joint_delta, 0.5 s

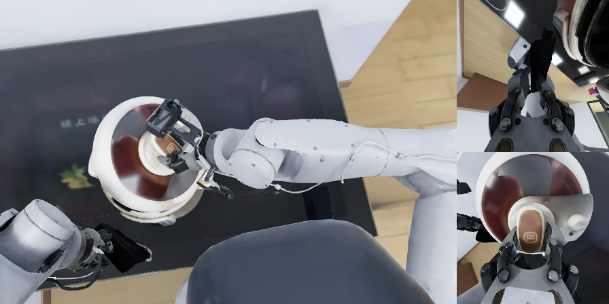R joints 9 -65 4 -108 17 31 37, 396 133 372, 30 72 -62, 77 -57 -29, 51. L joints -98 -56 103 -138 -98 39 -31, 208 304 297, -11 -7 -99, 67 -74 -3, 10. Camera 189 33 1027, 27 -4 -96, -15 -99 0

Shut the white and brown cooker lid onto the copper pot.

R532434483568508519550461 L439461540505556454436490
